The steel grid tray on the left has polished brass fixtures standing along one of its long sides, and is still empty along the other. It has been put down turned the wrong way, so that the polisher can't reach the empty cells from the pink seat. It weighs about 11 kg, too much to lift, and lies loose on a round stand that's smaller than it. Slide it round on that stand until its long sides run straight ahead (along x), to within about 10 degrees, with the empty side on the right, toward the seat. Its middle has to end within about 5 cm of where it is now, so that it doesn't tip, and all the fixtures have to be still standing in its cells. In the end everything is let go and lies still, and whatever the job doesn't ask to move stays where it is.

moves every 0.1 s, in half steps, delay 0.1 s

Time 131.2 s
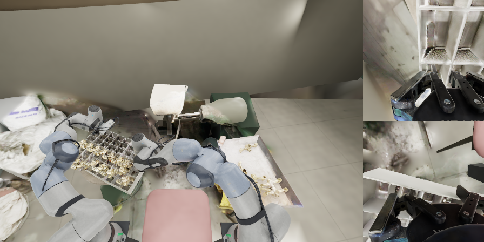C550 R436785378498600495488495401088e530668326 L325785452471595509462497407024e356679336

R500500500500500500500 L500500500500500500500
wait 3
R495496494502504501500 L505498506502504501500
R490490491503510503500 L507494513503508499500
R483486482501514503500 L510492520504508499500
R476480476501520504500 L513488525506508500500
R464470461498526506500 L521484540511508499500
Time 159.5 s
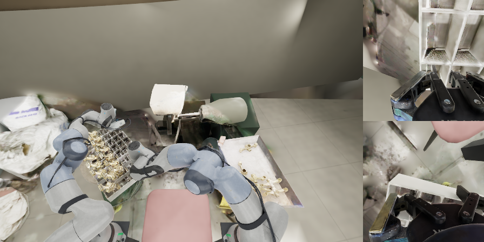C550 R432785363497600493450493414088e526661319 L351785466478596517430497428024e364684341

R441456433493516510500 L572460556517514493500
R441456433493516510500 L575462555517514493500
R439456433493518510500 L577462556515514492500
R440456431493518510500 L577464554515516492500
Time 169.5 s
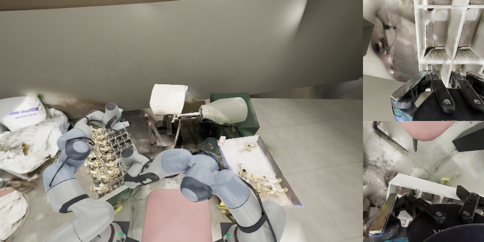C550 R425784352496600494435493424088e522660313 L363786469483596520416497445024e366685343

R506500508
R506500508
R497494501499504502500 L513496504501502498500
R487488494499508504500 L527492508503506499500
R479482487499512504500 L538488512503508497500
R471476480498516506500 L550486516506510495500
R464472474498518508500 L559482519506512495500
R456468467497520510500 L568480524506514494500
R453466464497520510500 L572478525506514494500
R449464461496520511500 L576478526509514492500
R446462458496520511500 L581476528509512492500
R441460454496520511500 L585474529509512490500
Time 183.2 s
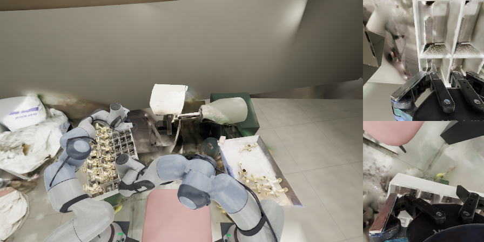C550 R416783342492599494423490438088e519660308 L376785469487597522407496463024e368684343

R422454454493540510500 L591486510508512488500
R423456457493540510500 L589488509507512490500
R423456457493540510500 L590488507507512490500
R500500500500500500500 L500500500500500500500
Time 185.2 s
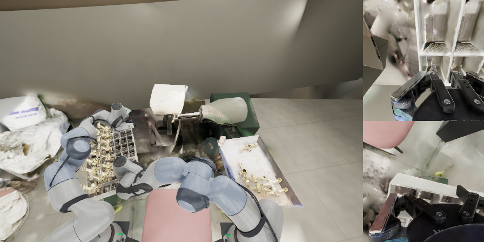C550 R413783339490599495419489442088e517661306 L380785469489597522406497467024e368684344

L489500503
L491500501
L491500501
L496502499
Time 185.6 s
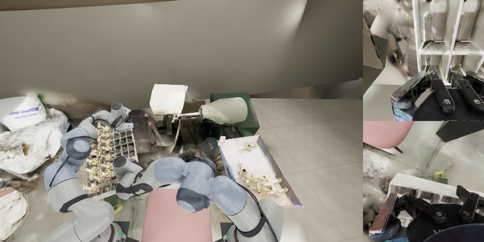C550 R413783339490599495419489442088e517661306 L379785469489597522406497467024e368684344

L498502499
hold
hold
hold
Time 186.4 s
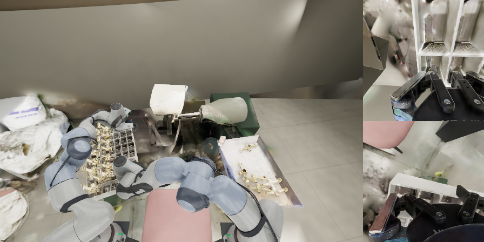C550 R413783339490599494419489442088e517661306 L379787469492598521406500467024e370684344

L492482506504500508500e576430518
L496480505e567436515
L490480505505498506500e565438514
L491480503505498510500e551448510
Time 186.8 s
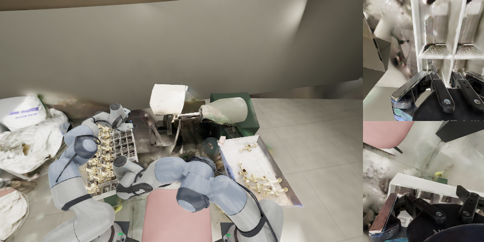C550 R413783339490599494419489442088e517661306 L379788469493598520405500468024e374681346

L495480496502498507500
L493486496
L493490496
L493490496
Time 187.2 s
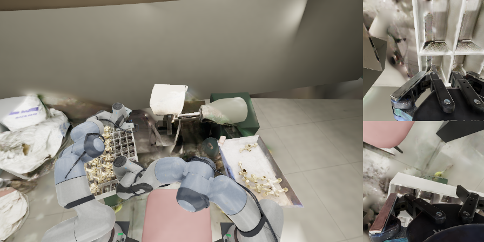C550 R413783339490599495420489441088e517661306 L379786470488597521405495468024e380677347

L493490496
L493492496
L493492496
L493496496
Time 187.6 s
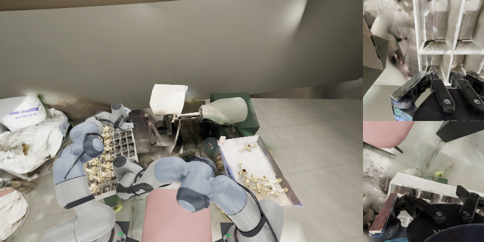C550 R413783339490599495420489441088e517661306 L379786470490597522405497467024e380676347

L495498496
L497502497
L501504498
L503506499
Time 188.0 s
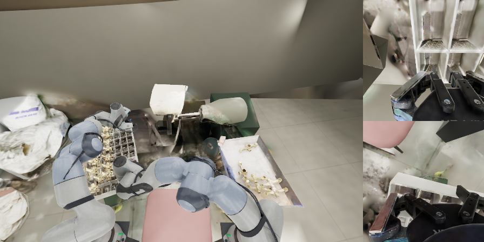C550 R413783339490599495420489441088e517661306 L378784470489597522406497467024e379675347

L503506499
L503506499
L503504499
L502504501
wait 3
R502504501498496499500 L504506495502498501500
R506508502497490501500 L508510488504498501500
R506512502496490501500 L512512483506498502500
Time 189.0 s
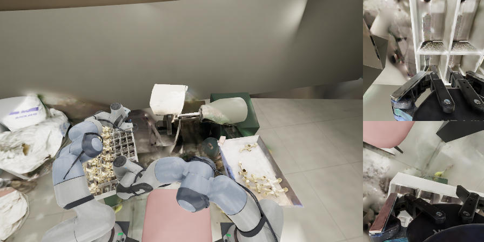C550 R413782339490599495420489441088e517661306 L379785469490597522406498467024e379675347

R506518500494492500500 L511510478507498504500e476484488
R504518499496494501500 L505500483505498506500e478484489
R500500500500500500500 L500500500500500500500
R500500500 L500500500
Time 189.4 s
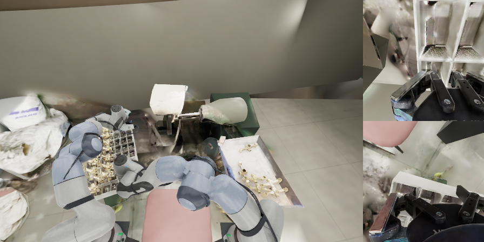C550 R414782340490599493422488439088e518661307 L379787468489597524407498464024e378674346

hold
L495504503
L497506503
L499504504e515500505
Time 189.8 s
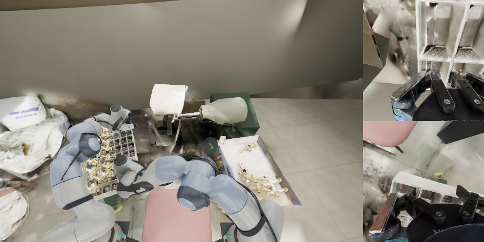C550 R414782340490599493422488439088e518661307 L380787467491597523407500463024e377675346

L499504504e517500505
L498500506
L500496508
L501494509
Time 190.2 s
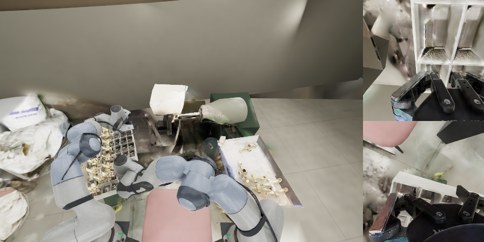C550 R414782340490599493422488439088e518661307 L379788467491597522406499465024e377675346

L500496506
L501496504
hold
hold
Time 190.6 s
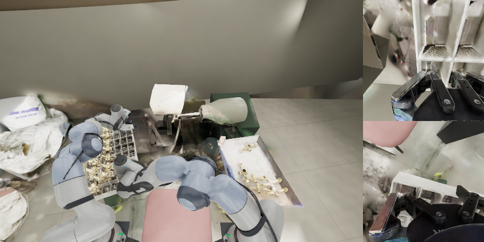C550 R414782339490599493421488439088e518661307 L379788468491597523406499465024e379675346

L501498496
L501498496
L501498496
L501498496
R502504501497496501500 L501498496499500502500
R504508499497494501500 L501498496
R503514499 L499500496501502504500
R501518496496498501500 L499500496e481502494
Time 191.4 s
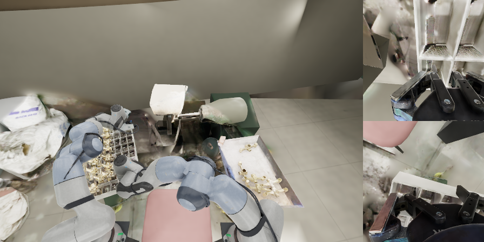C550 R414782339490599494421489439088e518661307 L379787469491597523406499465024e379675347

R501518496 L499500496e479504493
R501518496 L499502496
R487510489495506503500 L509500497500500500500
R474502483494514505500 L520496502501502498500
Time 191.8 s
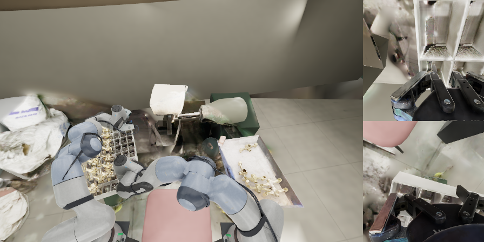C550 R414783339491599494421489439088e518661307 L380787468489596524406498467024e378674346

R465496478494518506500 L531492508503504499500
R455488475493518508500 L543488511503506497500e482516496
R450484472493516510500 L550486514504506495500e480518496
R441478469492518512500 L560484517503504490500
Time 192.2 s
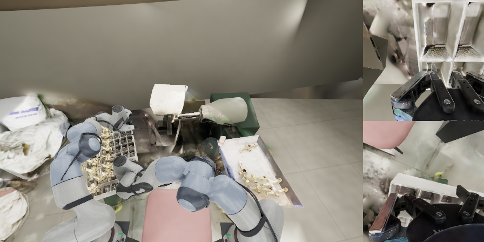C550 R413782339490599494419489442088e518661306 L380786468488596524405496468024e377674346

R439476466491518514500 L561486519504504489500
R436476465491518514500 L565486520505504491500
R434474464491518514500 L567486521505504491500
R430472461493518517500 L571484522505504491500e499518504
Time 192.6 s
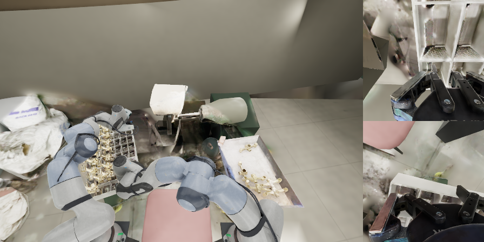C550 R413782339490599494419489442088e517661306 L380786467489596524405497469024e374675345

R429470461493516517500 L572484523506504489500e497520503
R427468460493516517500 L574484525506502487500
R426466462493514517500 L573484527508502488500
R426466462492514518500 L573484529508504488500
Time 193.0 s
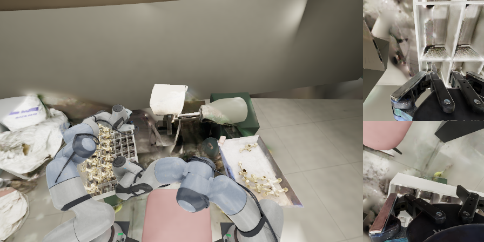C550 R412782338490599494418489443088e517661306 L382786467489597523405497469024e373676345

R422464461492514518500 L574484530508504488500
R420462460492514518500 L578482531508504488500
R417462457492514518500 L580482532510504488500
R415460456492516518500 L583484530510506488500e501522504
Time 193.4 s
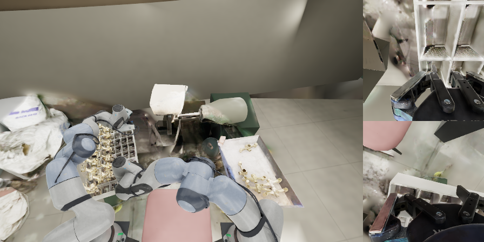C550 R412782338490599494418488444088e517661305 L382786467489597523405496469024e373676344

R413460456492516518500 L585484529510508488500e499522504
R411460455492516518500 L586486527511508487500
R413462458492516518500 L583488528509508486500
R412462460492516518500 L581488528509508486500
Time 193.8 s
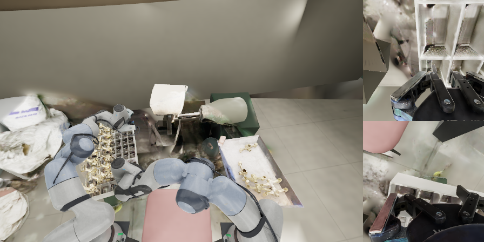C550 R411782336490599494417488446088e516661305 L384785466489597523404496471024e372676344

R412462460492516518500 L581490528509508486500
R410462461492516518500 L584490526511510487500
R408462460491516520500 L584490526511510487500
R408462458491518520500 L586492525511512487500
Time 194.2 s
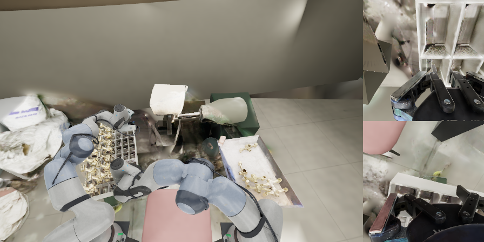C550 R410782335490599495416488447088e516661304 L385785466489597523404496472024e372676344

R406462458491518520500 L587492523511512487500
R406462458491518520500 L590492522509512486500
R404462457491518520500 L590494522509512486500e499522504
R404462457492518518500 L590494520509514486500e499524504
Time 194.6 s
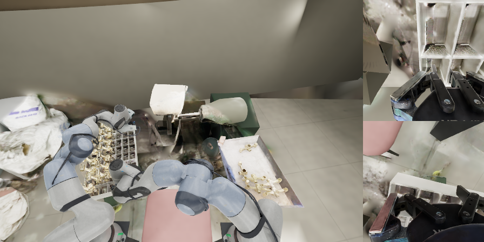C550 R409782334489599495415488449088e515662303 L387785465490597523403496474024e371675344

R406462458492518518500 L590494520509514486500
R406462460492518518500 L588496519509512486500
R409462463492516518500 L586496521509512486500
R408462465492516518500 L584496520509512486500
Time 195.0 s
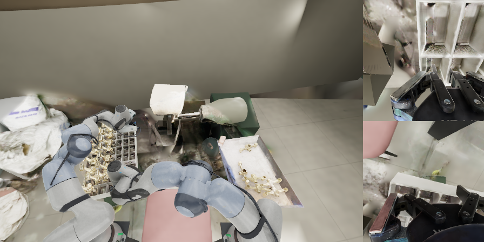C550 R407782333489599495413488452088e515662302 L389784465490597524403496477024e370675343

R409462463491516520500 L586498519509512486500
R407462462491518520500 L587498517507512485500
R407462462491518520500 L589498516507512485500
R405462462491518520500 L589498516507514485500
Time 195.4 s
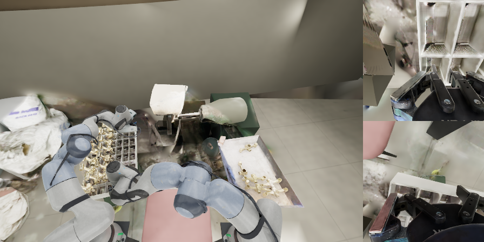C550 R406781332489599496412488454088e514663302 L390784464491597524402496479024e370675343

R418470468491516516500 L577502514506512487500
R500500500500500500500 L500500500500500500500
hold
hold
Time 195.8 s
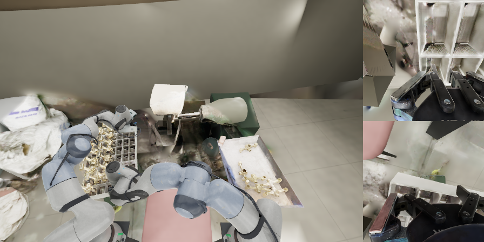C550 R405781332489599496412488454088e514663302 L390784464491597524402496480024e371675343

hold
Le518484504
Le541468509
Le567452515
Le587444517
L499490502e598444516
L501488504e596452514
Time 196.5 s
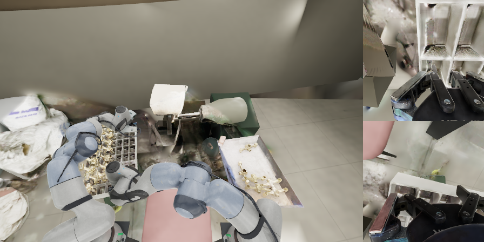C550 R405781332489599496412488454088e514663302 L391786464492597523402497479024e378670345

L501488504
L500490506
L500492506
L501494509504502495500
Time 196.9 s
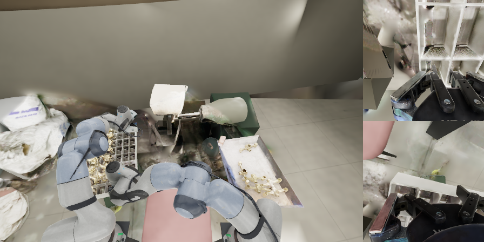C550 R405781332489599496412488454088e514663302 L390785463489597523402494479024e388665346

L500494508
L500494508
L500494508
L500494506
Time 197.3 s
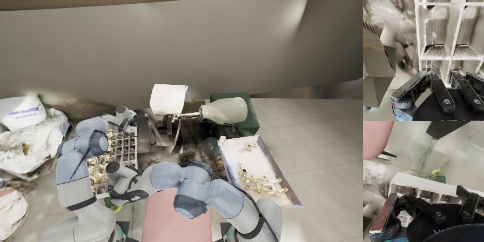C550 R405781332489599496412488454088e514663302 L391785464491597524402496480024e388665346

L500496506
L501498504
hold
hold
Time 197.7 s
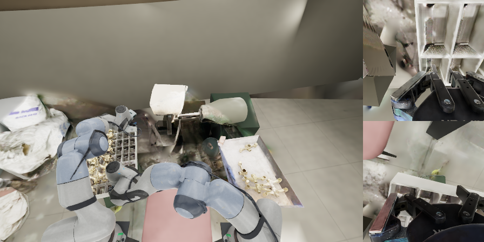C550 R405781332489599496412488454088e514663302 L391784464491597524402496480024e388665346

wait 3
R489492494499504504500 L511496504
R480484491498506506500 L523492505501502498500
R468478488498510508500 L536490507503504497500
R459470483496514511500 L546486508504506495500e482502496
R450464480496516513500 L556484509504506495500e478504497
R443460476495518515500 L562482511504506493500
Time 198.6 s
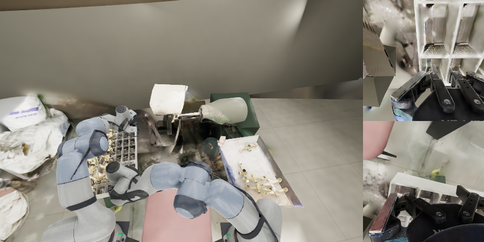C550 R405781332489599496412488454088e514663301 L391784464490597524402495481024e388665346

R441458475495516515500 L565482512503504490500
R438456476495516515500 L565482512505504491500
R436454476495514517500 L565482514505504491500e475512499
R434452475495514517500 L567482515507504492500e471516497
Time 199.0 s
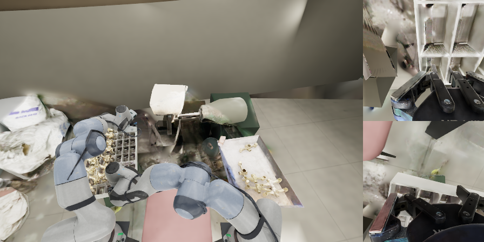C550 R405781331488599496412488455088e514663301 L392783463491597524402495483024e385665346

R432450476495514517500 L568482517507502492500
R432448476495512517500 L567484519506500489500
R429446478494512519500 L567484519507502490500e475522500
R428446477494510519500 L569484522507502490500e473524500
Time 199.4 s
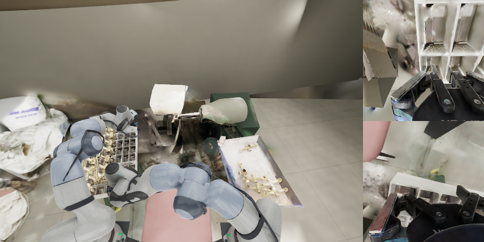C550 R404781330488599496411487456088e514663301 L393783463491597524401495484024e382665345

R426444477494510519500 L571484522508500488500
R426442477494510519500 L572484525508500488500
R423442478494510519500 L572486523507502490500
R421442477494512519500 L575486522507504490500e480528502
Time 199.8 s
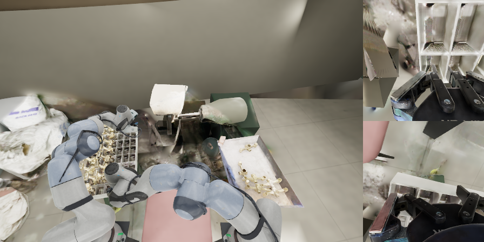C550 R404781330487599496411487457088e513663301 L394782463492597524401495484024e379666344

R421442477494510519500e493506489 L575486522507504490500e487524502
R423442478496510520500e493506489 L572488523508502488500e494520505
R500500500500500500500 L500500500500500500500
L500500500
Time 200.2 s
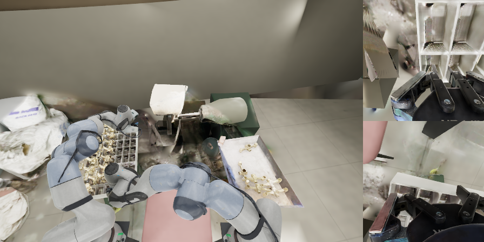C550 R403781330487599496410486458088e513663300 L394782462491597523401494485024e379666344

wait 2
L499508497503500499500
L497516497
L495520494
L495526494504498495500e466526496
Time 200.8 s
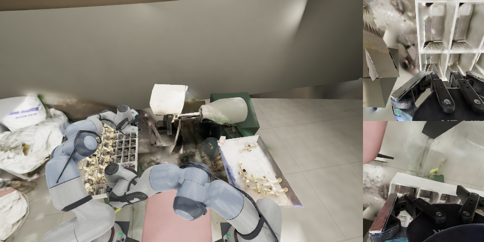C550 R403781330487599496410486458088e513663300 L394781463491597524401494485024e377667344

L496532492504498495500e464530495
L497534491504498495500
L497538491502498494500
L497538489
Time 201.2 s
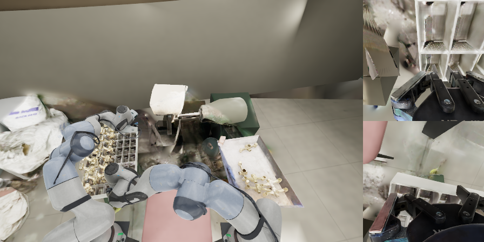C550 R403781330487599496410486458088e513663300 L394782463492596526401496485024e375668343

L497532491
L496528492e482518498
L498524493e480518498
L498524493
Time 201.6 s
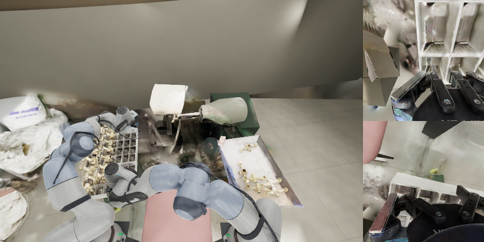C550 R403781330487599496410486458088e513663300 L394784463492596526401496485024e374669343

L500524492
L502524492
L502522492
L502520492
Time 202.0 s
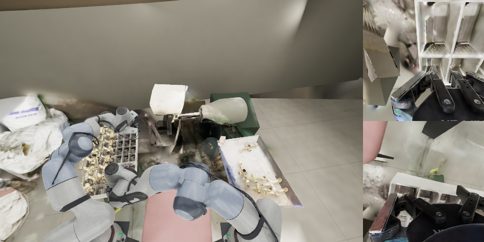C550 R403781330487599496410486458088e513663300 L394784463493596526401497484024e372670343

L502518492
L502518492
L502516492
L502514494
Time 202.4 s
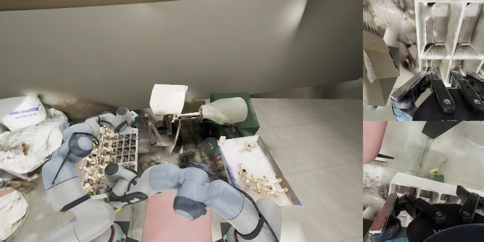C550 R403781330487599496410486458088e513663300 L394785462493596526401497484024e372671343

L501510496
L501506496
hold
hold
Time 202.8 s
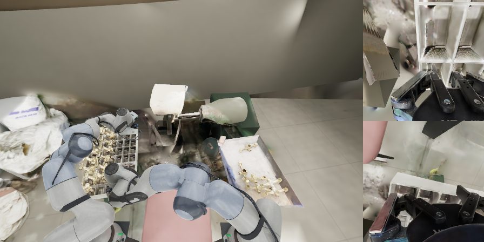C550 R403781330487599496410486458088e513663300 L394786462493596526401497484024e372672343

hold
Le522482505
Le548468509
Le574454513
Le600444517
Le626436519
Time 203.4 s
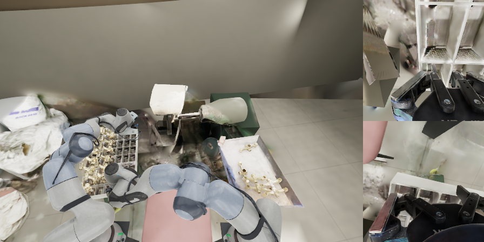C550 R403781330487599496410486458088e513663300 L395787462495597526401499483024e374671344

L500494500502502507500e610446516
L500492500503502509500
L500494500505502506500
hold
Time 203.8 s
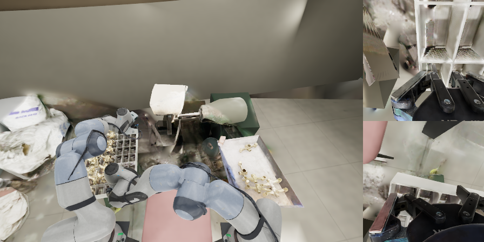C550 R403781330487599496410486458088e513663300 L394787462493597525401497484024e386665346

hold
hold
hold
hold
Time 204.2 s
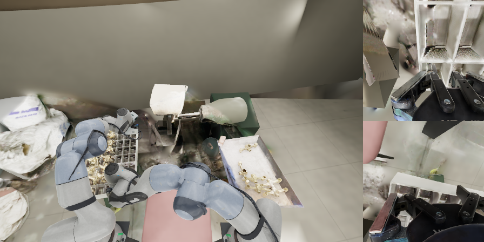C550 R403781330487599496410486458088e513663300 L394787462493596526401497484024e387665346

R489492496499504502500 L513494500
R480486491499506504500 L525490501504504495500
R470478488496510505500 L537486503504506495500e495492496
R459472485495514509500 L547484502504508493500e491494495
R451466482494516511500 L555482505504508493500
R444462478494516513500 L563478505505506491500
R440460477494516513500 L567478506505504491500
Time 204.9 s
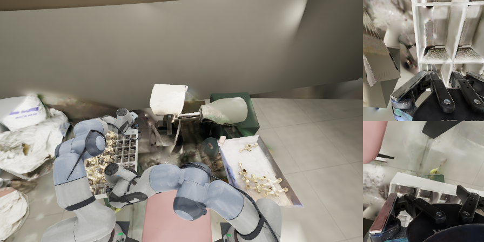C550 R403781330487599496410487459088e513663300 L395787462493596526401497486024e385665345

R438458476493516515500 L569478507505504491500e485500495
R434456475493516515500 L571476508505504491500e480502496
R433454475495514515500 L573476508504504489500
R434454475495510515500 L572476512504504489500
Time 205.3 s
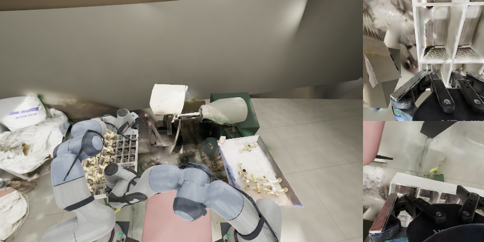C550 R402780329486599497408486463088e513663300 L396786461494596527401497487024e382665345

R433454473495504515500 L573476515506504489500
R433456473495502515500e493508489 L573476515505504491500e502500501
R431454472495500515500 L575476513505504491500e504500501
R432454470497500516500e493508489 L575476513505502491500e512496502
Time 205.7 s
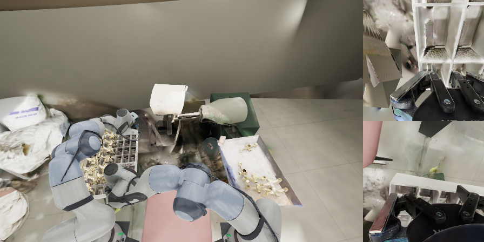C550 R402780329486599497407485466088e513663300 L396786461494596527401497488024e380666344

R429452471496500518500 L577474516506502489500
R429454471496500518500e493508489 L577474516506502489500e526492504
R427452471496500518500 L579474516506502489500
R427452471496498518500e493508489 L579474516506504489500e532488506
R424450468496498518500 L583474518506504489500
R424450468496498518500e491510489 L583474518506504489500e540484506
R424450468496498518500e491510489 L583474518506504489500e546482506
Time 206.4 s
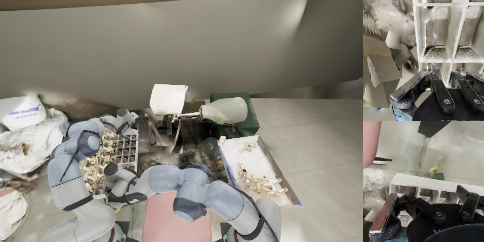C550 R402780329485599497407485466088e513663300 L396786461494596526401498487024e380666344

R422450467496500518500 L586474514506506489500
R422450467496500518500e491512489 L586474514507506490500e546480506
R418448466496502518500 L590474514507508490500
R418448466496502518500e490514486 L590474514507508490500e542480505
